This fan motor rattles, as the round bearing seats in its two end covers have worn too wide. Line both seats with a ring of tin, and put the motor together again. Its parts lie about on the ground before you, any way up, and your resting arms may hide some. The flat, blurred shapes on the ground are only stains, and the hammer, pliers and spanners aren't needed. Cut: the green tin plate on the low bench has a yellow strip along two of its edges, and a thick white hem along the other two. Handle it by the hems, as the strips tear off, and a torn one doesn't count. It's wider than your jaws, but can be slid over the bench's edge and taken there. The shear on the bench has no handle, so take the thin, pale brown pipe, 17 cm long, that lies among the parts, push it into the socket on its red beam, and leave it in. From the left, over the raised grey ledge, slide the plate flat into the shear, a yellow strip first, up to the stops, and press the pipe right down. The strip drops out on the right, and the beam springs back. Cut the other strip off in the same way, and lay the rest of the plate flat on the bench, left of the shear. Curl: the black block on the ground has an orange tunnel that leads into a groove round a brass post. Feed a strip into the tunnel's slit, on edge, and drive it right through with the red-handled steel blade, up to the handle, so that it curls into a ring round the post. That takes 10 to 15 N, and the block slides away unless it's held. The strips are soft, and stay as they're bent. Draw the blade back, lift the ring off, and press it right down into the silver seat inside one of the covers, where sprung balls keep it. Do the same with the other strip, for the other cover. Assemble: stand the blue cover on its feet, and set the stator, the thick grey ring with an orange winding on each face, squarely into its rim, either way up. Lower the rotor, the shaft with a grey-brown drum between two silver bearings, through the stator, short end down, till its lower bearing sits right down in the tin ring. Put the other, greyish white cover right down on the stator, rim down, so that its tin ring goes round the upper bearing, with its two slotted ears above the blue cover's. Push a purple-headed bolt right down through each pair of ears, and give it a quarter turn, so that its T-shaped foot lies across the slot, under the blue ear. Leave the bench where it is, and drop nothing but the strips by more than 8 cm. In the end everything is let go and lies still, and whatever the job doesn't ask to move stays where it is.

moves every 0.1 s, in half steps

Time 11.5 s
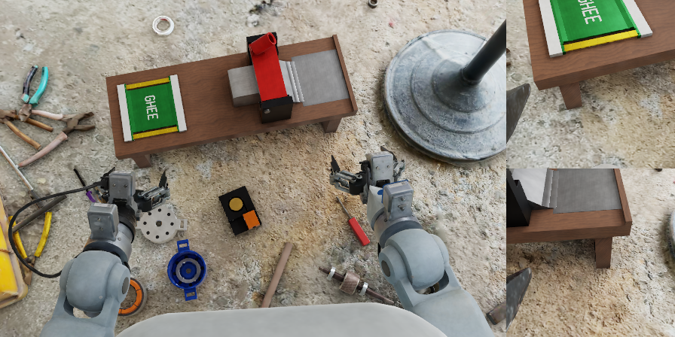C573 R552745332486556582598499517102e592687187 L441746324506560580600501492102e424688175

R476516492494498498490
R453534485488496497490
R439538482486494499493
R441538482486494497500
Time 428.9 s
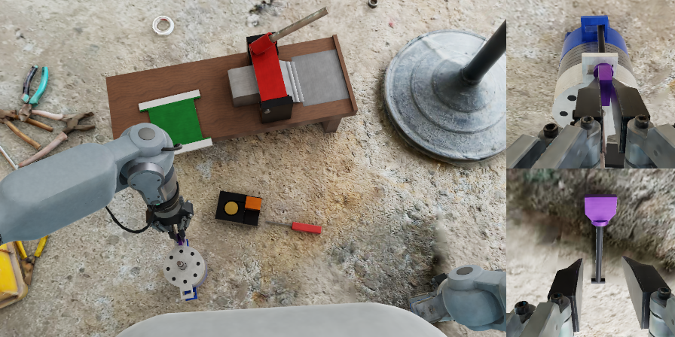C573 R605788262516599507467499595030e638638243 L460766288508594467598497518008e389658265

R514504497 L494502498
R508504495 L494502498
R504502498 L494502498
L494502498
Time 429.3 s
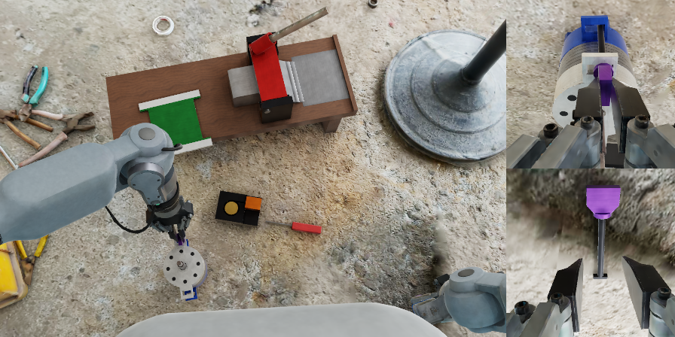C573 R607788262517598507468499595030e638638243 L460766288508594467598497518008e389658265

L494502498
L494502498
L494502498
L494502498
L494502498
R504514502500506500500 L494502498500500502514
R508528507500512500500 L494502498500500502512
R505536508500508500500 L496500498500500502509
R504536504 L498498502
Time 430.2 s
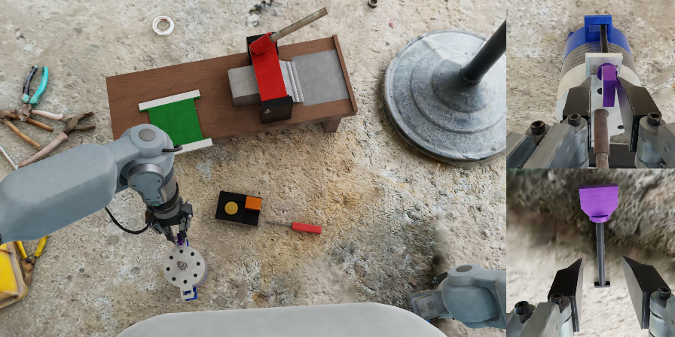C573 R608794262517598506473499596030e637642245 L459767288508594467598498517018e389657265

R502522500 Le499486510
R500514500 L500486500e495478512
R498514502 L498476502
R498512502 L500474502
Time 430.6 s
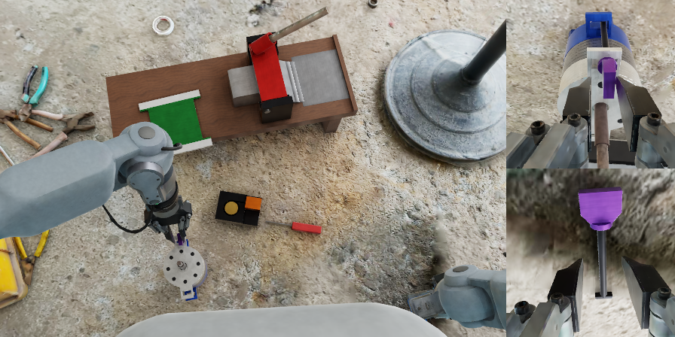C573 R608797262517598506473499596030e635644246 L459764288507594467598499517018e388655267

R500510500 L500480500
R498508500 L502482500
R496508500 L502480502
R498508502 L502480504
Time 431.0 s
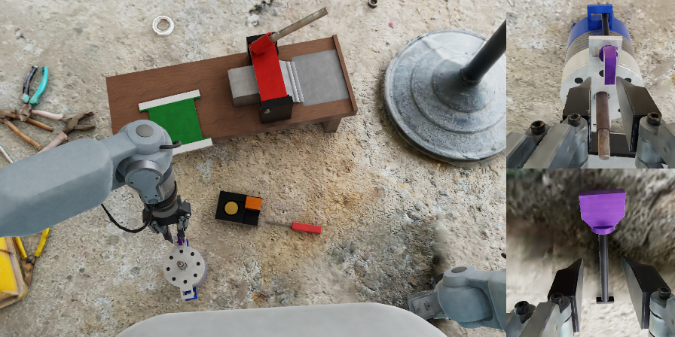C573 R608798262517598506473499596030e635646246 L459761287507594467599499517018e387653267

R498510502e499512492 L502480504e493480508
R498506502e499510490 L502486506e495480510
R498506500 L498492502
R498500500 L500496498
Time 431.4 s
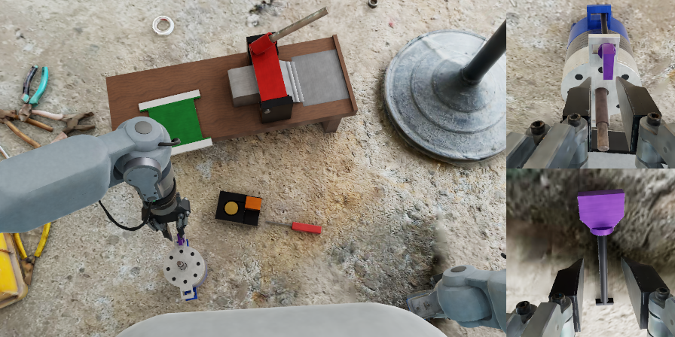C573 R608799262517598506474499596029e635646245 L459759288507594467598499517018e387651268

R498500500500498500470
R498500500500498500471
R498500500500500500482
R498500502500500500495
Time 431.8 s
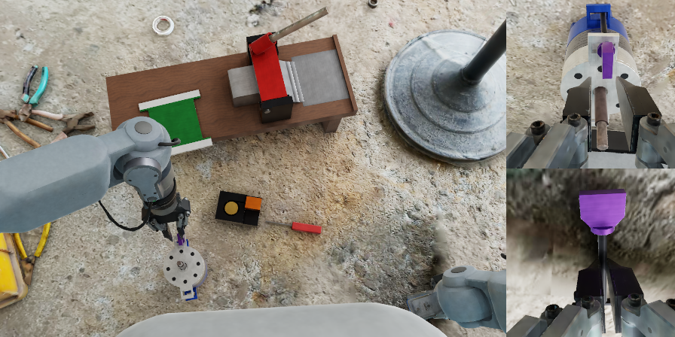C573 R608799262517598505473499596005e635646245 L459759288507594467598499517018e387651268

R498500502500500500495
R498500502500500500495
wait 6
R490472505502500502495 L512494503511502493527
R479444511504500506495 L524486506521504485527
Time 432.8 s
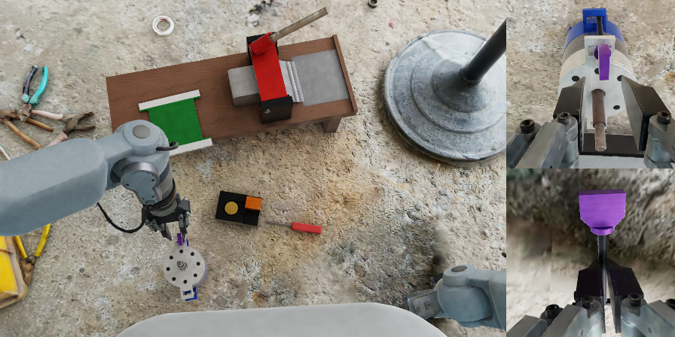C573 R607795263516598506473499596005e636644244 L460759288510596472598495517033e385650266

R475442512504500506495 L526484502519504485519
R458458521505502510495 L530482502519504487506
R442468530509502515495 L530482506521502485500
R437470536509502517495 L532482502521504485500
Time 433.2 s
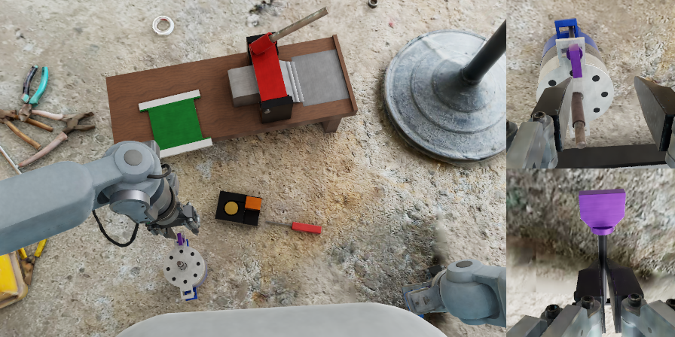C573 R598787267509599510475492596005e638639242 L465756289518597486598484513045e380648260

R461482519505502510495 L518488501513502491500
R462480523507502511495 L522486502513502489500
R452476527507502513495 L523484510519504487500
R438470532509502515495 L528482504521504487500
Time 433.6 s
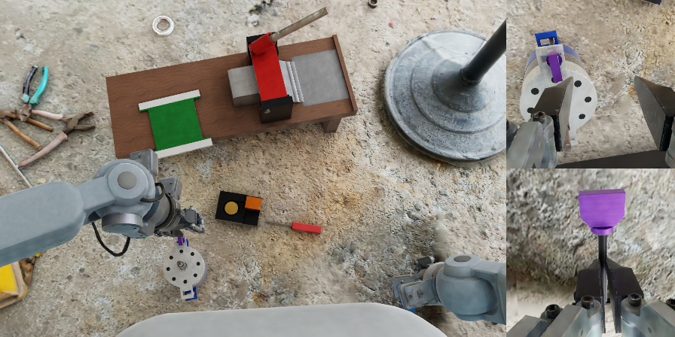C573 R589783272501599515477486596005e639637242 L469754290525597498597475508045e377647255

R460480523505502510495 L520488501513502491500
R462480521505502510495e503500488 L520488499511502491500
R452476529507502513495e503502486 L524486508519504487500
R436470529509502517495 L528482504521504485500
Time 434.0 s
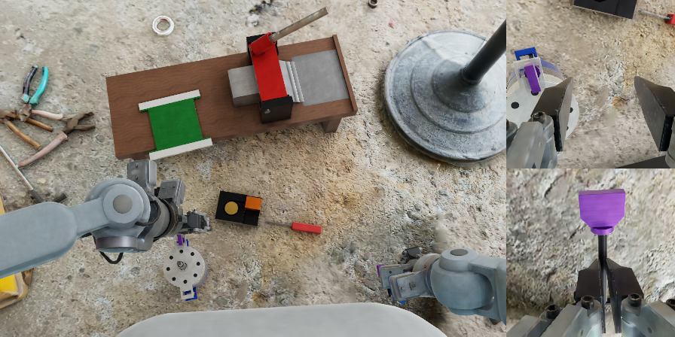C573 R579778278492598520480479596005e639637240 L473751292533594509594467502045e374646250

R461482517505502510495 L516490497513502493500
R463482517505502510495 L516492495511502493500
R450476524507502513495 L522488500517504487500
R438470532509502515495 L525488494519504487500
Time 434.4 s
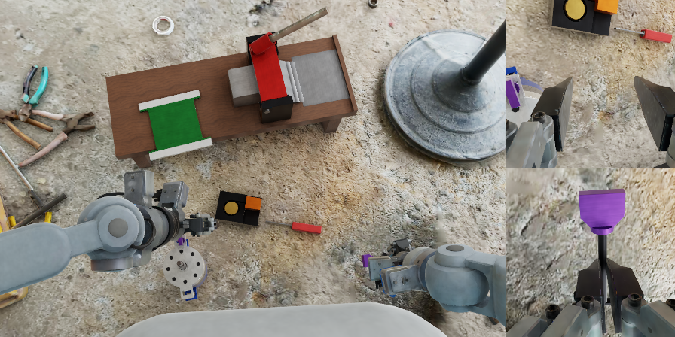C573 R570774283485596525484473595005e639638240 L477748293540590520592460496045e372645246

R459480519505502510495 L515494491511502493500
R458480521505500510495 L517494491511504491500
R448476528507502515495 L520490501519504489500
R435468535509502517495 L525490492519504487500
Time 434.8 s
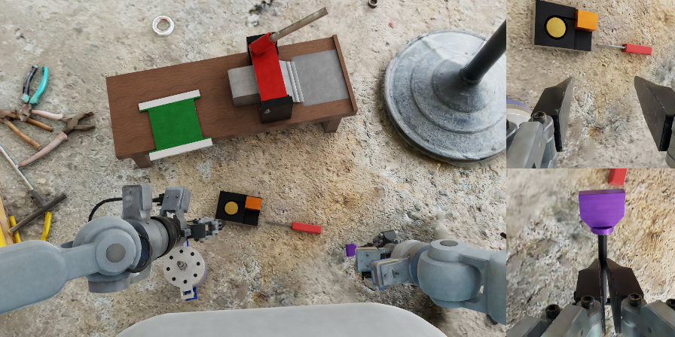C573 R561770288477593529488468594005e638639241 L481746294547583530588455489045e371644242

R460480521507500511495 L517494489509504493500
R458480521507502511495 L515496491509502493500
R448476526507502513495 L522488502519504489500
R436470531509502517495 L523492494519504487500
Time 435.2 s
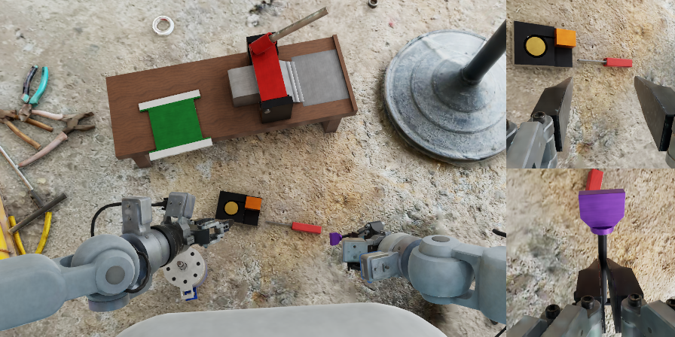C573 R551765293470589534493462592005e637641242 L485743295553575539585450481045e370645239

R461480519505502510495 L515498491509502493500
R462480519505502510495 L513498493509502493500
R448476526507502513495 L520490501519504489500
R436470531509502517495 L520494495519504489500
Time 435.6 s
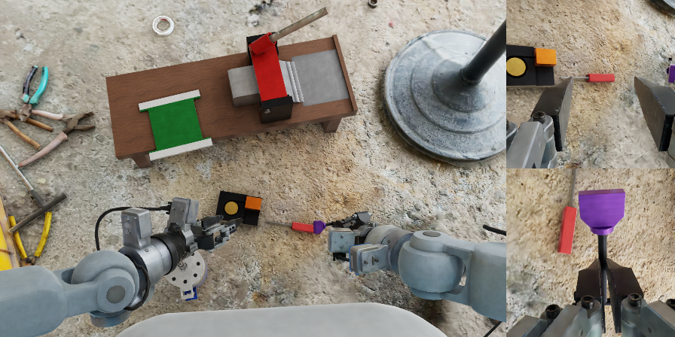C573 R541761298463584539498457590005e636644243 L489741295559566546580447473045e370646238

R459480517505500510495 L511502493509502493500e501512484
R463480517505500508495e494518496 L512498495511504493500e501514486
R448474526507502513495e490526497 L518488507521504489500
R438470532509504517495 L522488508521502487500
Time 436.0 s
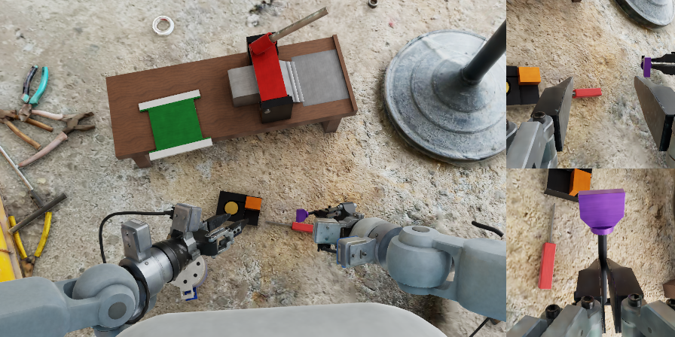C573 R532756304457579544503453588005e635648244 L493738296565556552576445465045e370648235

R462482519505502510495 L512498499511502493500
R463482517505502510495 L512504497511502493500
R452478525507502513495 L518498503517502491500
R448474526507502515495 L518504497513504491500
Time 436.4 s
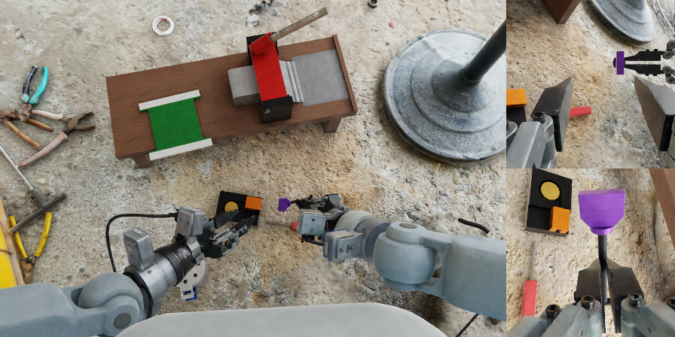C573 R522752308451573548508449586005e632652245 L496737297569545556571444458045e372652236

R464482521505502510495 L514504499511504493500
R483492511 L518510507
R494498502 L523514510
L521510512
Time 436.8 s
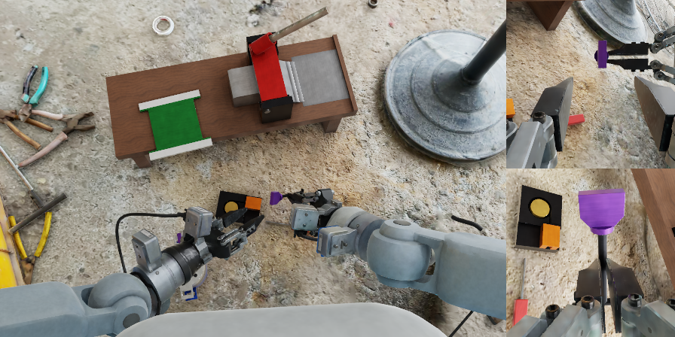C573 R519750310449570550510448585005e631654246 L500738298571542557569443455045e374655237

L513510513
L511508513
L511508515
L511506517
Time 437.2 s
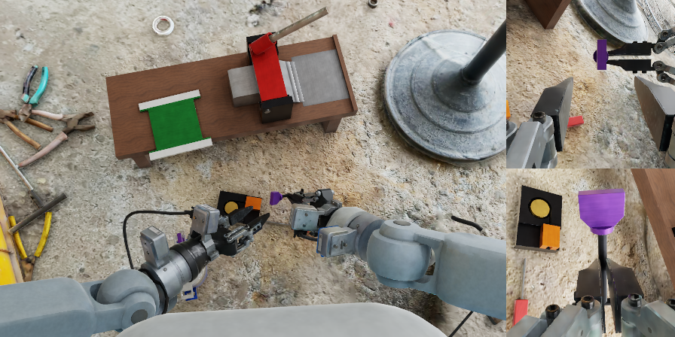C573 R519750310449570550510448585005e631654246 L503740299571542556569443455045e376658239

L509506517
L509504517
L505502512
L501500510
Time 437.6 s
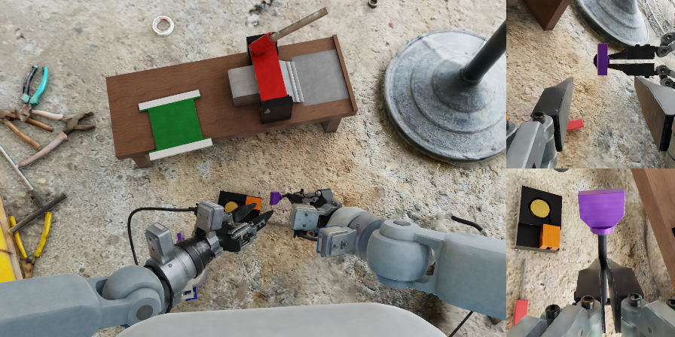C573 R519750310449570550511448585005e631654246 L504741301571542557569443455045e377660240

L499500508
L500500506
L500498506
L502498506
L502498506
L502498506
L500498506
L500498506
L500500504
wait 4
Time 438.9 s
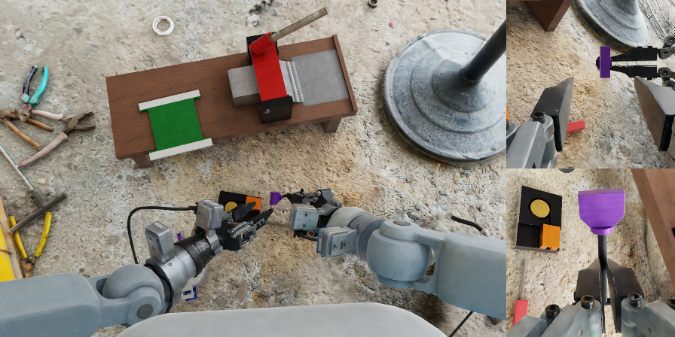C573 R519750310449570550511448585005e631654246 L504741302571542557569444455045e378660241

hold
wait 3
L511504509
L519506515500502498500
L517506517
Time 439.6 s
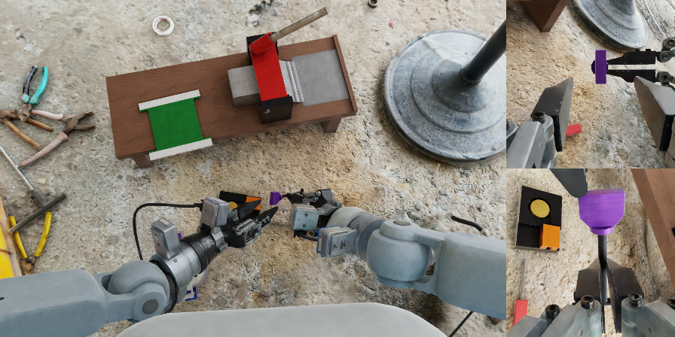C573 R519750310449570550511448585006e631654246 L507741303572541556568443455045e379662242

L511506517500502498500
L509504511
L505504512
L507504509
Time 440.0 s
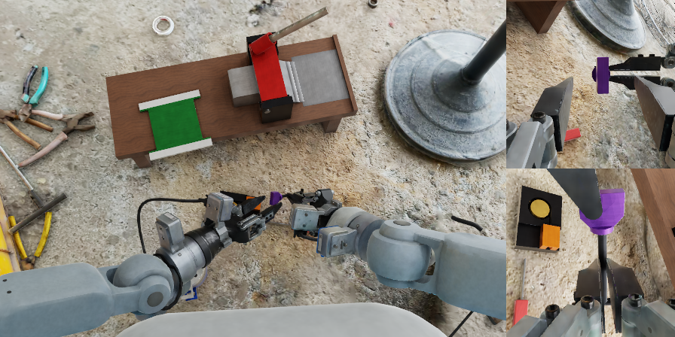C573 R519750310449570550511448585006e631654246 L509742305573541555567442454045e381663243

L509504511
L509506511
L505504510
L500504506
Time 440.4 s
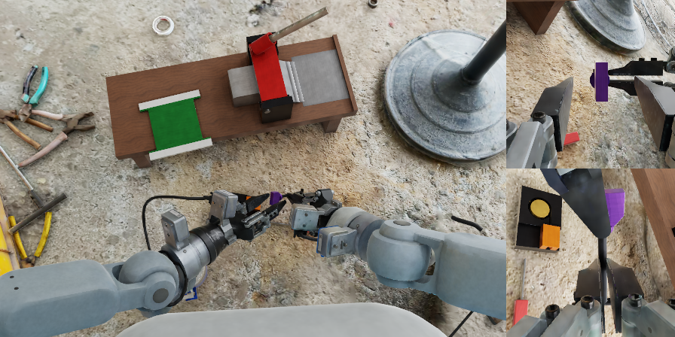C573 R519750310449570550511448585006e631654246 L511743306573541555567442454045e382665245

L498502504
L500500502500498500460
L500498502500498500460
L500498500500500500467
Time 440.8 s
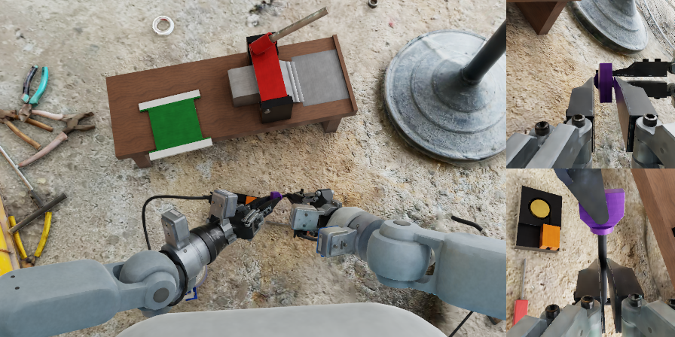C573 R519750310449570550511448585006e631654246 L511744307572541556568442454011e382665245

L500498500500500500486
L500498500500500500493
L500498500500500500493
L500498500500500500493
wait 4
R500500500500500500525
R502500500500500500525
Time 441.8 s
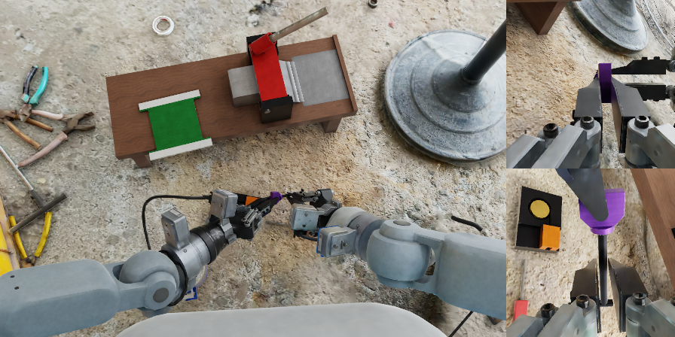C573 R519750310449570550511448585017e631654246 L511743307572541556568443454008e382665245

R502500500500500500519
R502500500500500500505
R502502500
hold
hold
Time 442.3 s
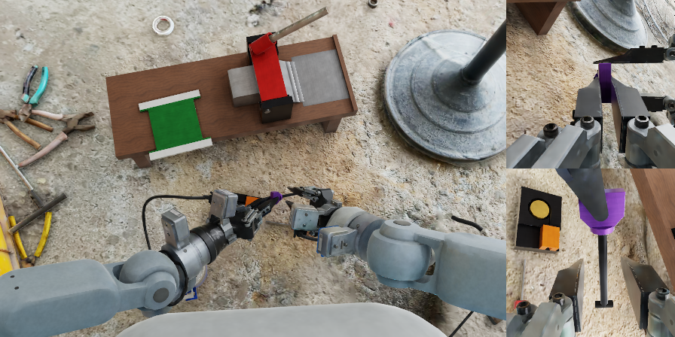C573 R519750310449570550511448585028e632653246 L511743307572541556568442454008e382664245

R509478483496496500540
R516456467494490502540
R492464477487480507540 L481502483503512510493
R465484489481472509540 L465502463505522520493
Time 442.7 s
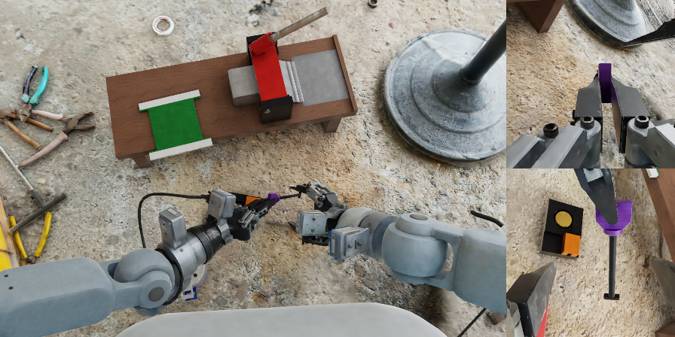C573 R518745304441572537502456590077e634648245 L508743305573544552568447450008e380662244

R460492505483472509530 L457502455502526524493
R459494507483472509517 L462500449502528524493
R462496505481472509505 L459498453504526524493
R461494507483472509500 L460500449502526524493
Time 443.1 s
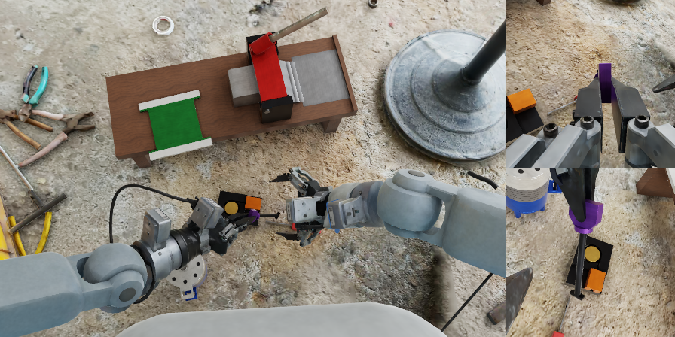C573 R508744302430571512484469594100e630651254 L498744296572556540566461436008e373650242

R461496507483472509500 L462500449502528524493
R461498507481470509500 L461498451502528524493
R461498507481470509500 L461498453502526524493
R463498509481472507500 L459500451502526524493e484468475
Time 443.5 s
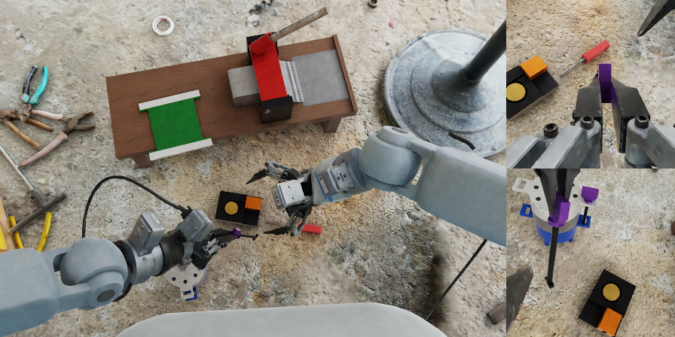C573 R499743301426565484464481592100e621657265 L489744287567569527558474422008e369642239

R461500507481472507500 L459500451502526524493e486470475
R462500505481472509500e432538553 L461496459504526522493
R462502503481472509500e426538551 L463494459504526522493
R462500505481474509500 L459500451502526524493
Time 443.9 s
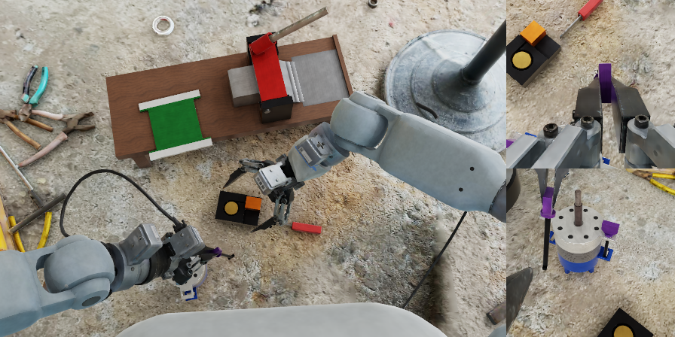C573 R490742299428555459445491583100e606664276 L480744279558580517545486412008e366636235

R462500505481472507500 L460500449502526524493
R462502505481472507500 L459500451502526524493
R463502507481474507500 L465500453501524520493
R473506506486480505500 L471500462501520516493
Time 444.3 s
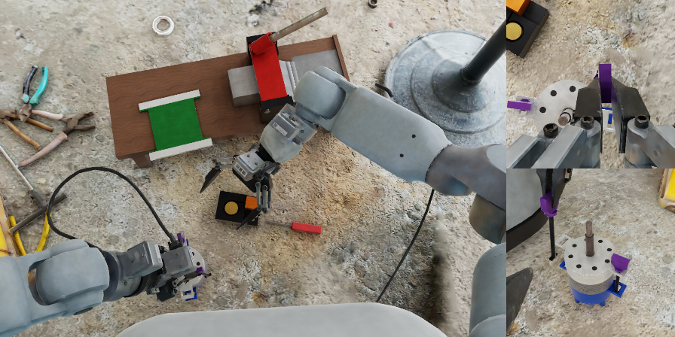C573 R481741298436544437429497571100e587669287 L472744271546588510530495405008e365632233

R479506509490486503500e425490541 L474502468501516514493
R492504505494492500500e457480533 L488502477499510508493
R504508506 L489502479500508506493
R506504502 L485502481501508508493
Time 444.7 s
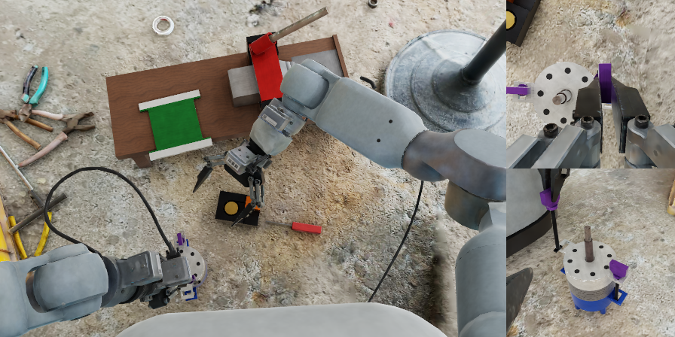C573 R479742299438541433426500567100e579667292 L468744267540591508523498403008e365630232

L487502479499508508493
Re497480516 L491502479499508508493
Re497476520 L489502483500508506493
R506504500 L491502481500508506493
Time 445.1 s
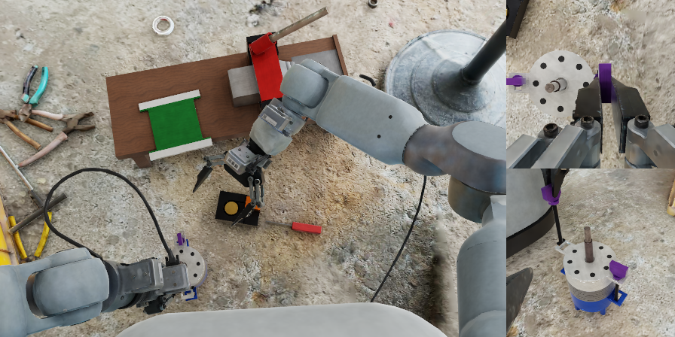C573 R479742299438541432426500567100e579664293 L466744265536593506518499402008e365630232

L489504483500506506493
L495502484
L497502490
Re495490510 L498502494e501494510
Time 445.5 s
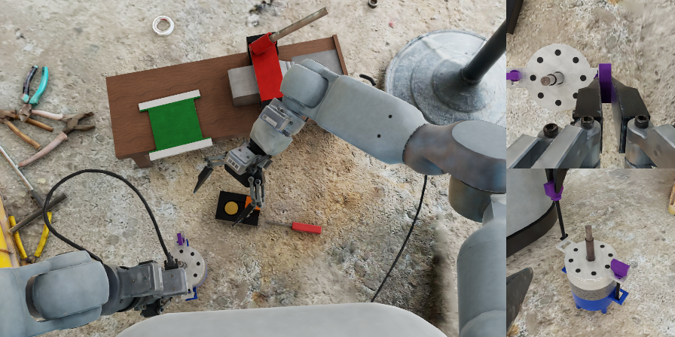C573 R479742299438541433426500567100e579664294 L465744263534594505516500401008e365629232

Re495490508 L498502494e501496512
L500502494
L500502494
L502502494
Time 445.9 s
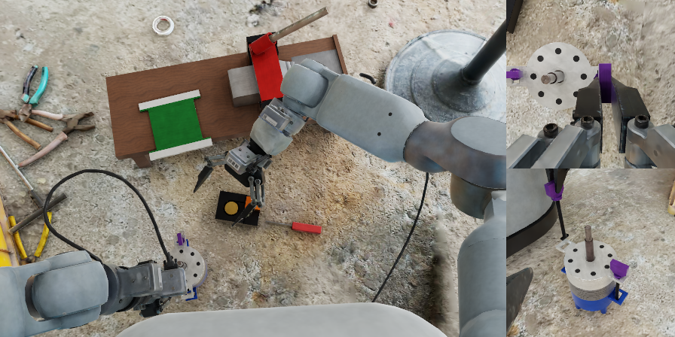C573 R479742299439541433426500567100e579663295 L464744263534594505516500401008e365628233

L502502494
L500502494
L500502494
L500502494
L500502494
L500502494
L500502494
L500502494
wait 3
L500506498
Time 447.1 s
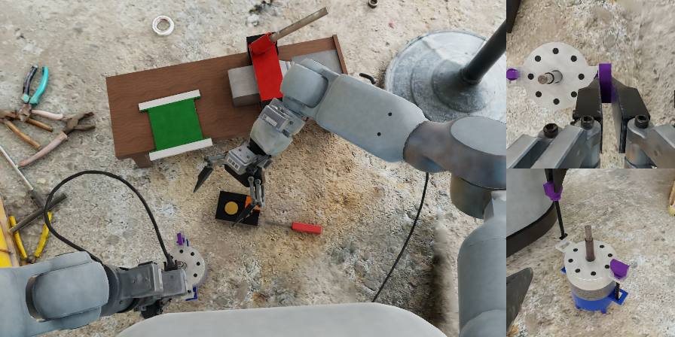C573 R479742299439541432426500567100e579663295 L465744263534594505516499401008e365628233

L500512498
L496516500
L494518502
L496512502
